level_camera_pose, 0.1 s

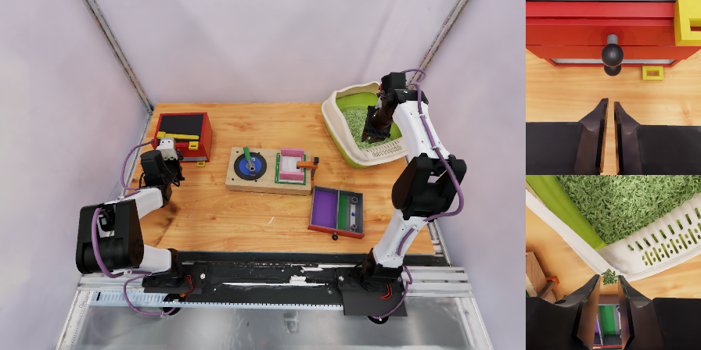R 353 690 547, 6 91 41, 96 6 -27, 18. L -329 783 493, -2 50 86, 100 0 2, 7. Camera 854, -1 86 50, 100 2 0
R588672387506591541596506473018 L418696373498550586600500502007

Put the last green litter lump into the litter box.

R598674403507585551598503482000
